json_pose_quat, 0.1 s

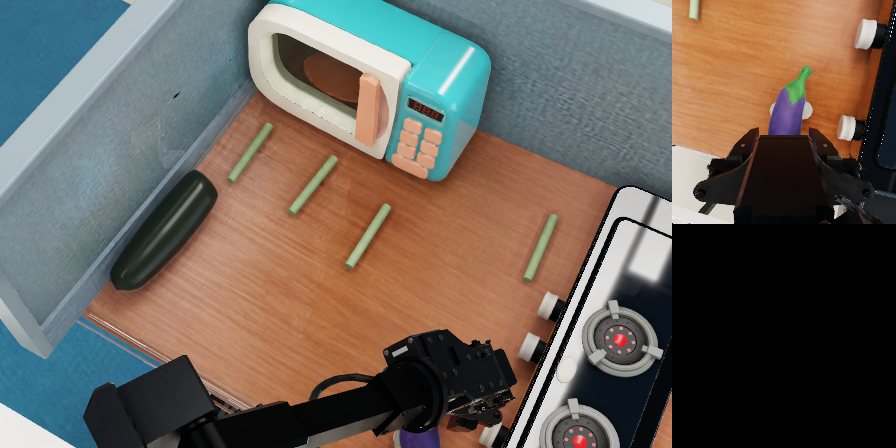R 257 -93 63, 11 19 -98, 19 -97 -17, 46. Camera -11 -160 857, 42 25 -87, 51 -86 0
{"arm": {"position": [0.257, -0.093, 0.063], "rotation": [0.090, -0.990, -0.089, -0.065], "gripper": 0.046}}

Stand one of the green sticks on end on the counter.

{"arm": {"position": [0.272, -0.081, 0.083], "rotation": [0.074, -0.990, -0.085, -0.083], "gripper": 0.028}}
